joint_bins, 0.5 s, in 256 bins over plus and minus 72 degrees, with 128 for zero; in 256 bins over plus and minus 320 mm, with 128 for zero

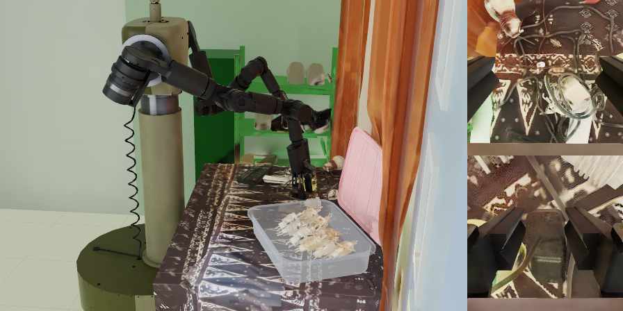R joints -31 114 70 -13 4 63 63, 594 -21 27, 19 8 -98, -53 -83 -18, 35. L joints -109 -108 135 -105 22 108 -37, 582 200 167, 51 0 -86, 0 -100 0, 78. Torso joints 48. Base. Camera 493 -1929 864, -8 94 -34, 100 9 0

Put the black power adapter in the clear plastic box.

128 128 129 129 128 128 128 67 128 128 128 128 128 128 128 255 128 128 128 128
